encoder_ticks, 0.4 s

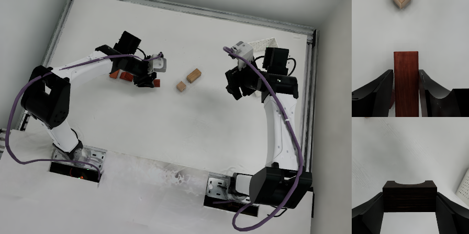R joints 2 84 76 -50 -27 -37, 342 -221 206, 41 48 -78, 75 -66 -1, 59. L joints -21 105 69 -28 38 46, 343 85 80, 10 -70 -71, -97 -23 9, 29. Camera -31 -84 998, 26 5 -96, 21 -98 0
2076,3008,2912,1477,1743,1629,59,1812,3248,2837,1727,2478,2569,29

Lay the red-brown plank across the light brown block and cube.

2076,3008,2912,1477,1743,1629,43,1707,3267,2879,1892,2264,2279,13
